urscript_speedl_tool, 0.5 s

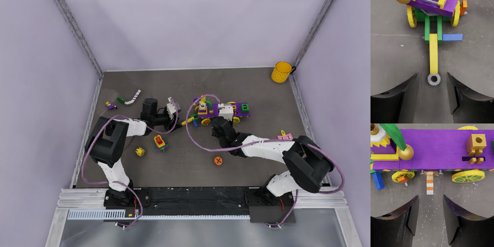R 129 871 477, -2 49 87, 100 0 2, 38. L -69 910 524, 83 44 34, 38 0 -92, 41. Camera 954, -4 87 49, 100 4 0

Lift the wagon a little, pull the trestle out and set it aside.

speedl(in_tool([0.000, 0.000, 0.000, 0.00, 0.00, 0.00]), a=5) # right
rq_move(146) # right
speedl(in_tool([0.006, -0.002, 0.037, 0.03, -0.12, -0.03]), a=5) # left
rq_move(134) # left
